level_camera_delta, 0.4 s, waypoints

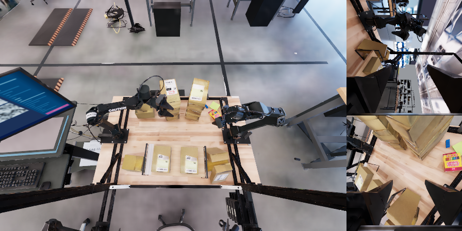R 277 763 319, -53 83 15, 78 41 47, 73. L -14 663 335, 86 2 -50, 3 -100 1, 79. Camera 1051, -1 90 43, 100 1 0

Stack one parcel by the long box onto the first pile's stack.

R533529403515435482505 L500500500500500500501
